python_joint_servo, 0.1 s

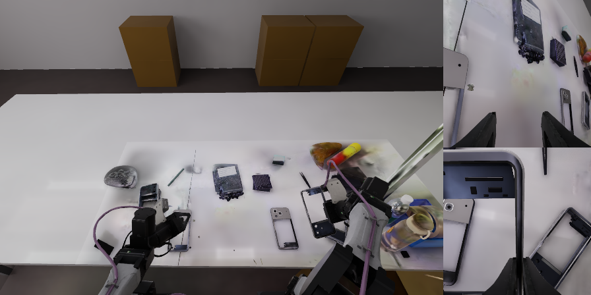R joints -43 76 57 -48 -21 -52, 260 -388 163, 52 0 -85, 20 -97 12, 5. L joints -5 44 14 -6 28 -42, 246 129 123, 68 -53 -51, 4 -67 74, 35. Camera -88 -1 843, 69 -1 -72, -2 -100 0
right.servo_j([-0.750, 1.318, 1.003, -0.840, -0.366, -0.902])
right.gripper.move(0.005)
left.servo_j([-0.091, 0.768, 0.251, -0.100, 0.485, -0.727])
left.gripper.move(0.035)

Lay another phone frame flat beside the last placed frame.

right.servo_j([-0.648, 1.106, 0.893, -0.801, -0.690, -1.216])
right.gripper.move(0.000)
left.servo_j([-0.075, 0.912, 0.249, 0.271, 0.829, -1.092])
left.gripper.move(0.036)
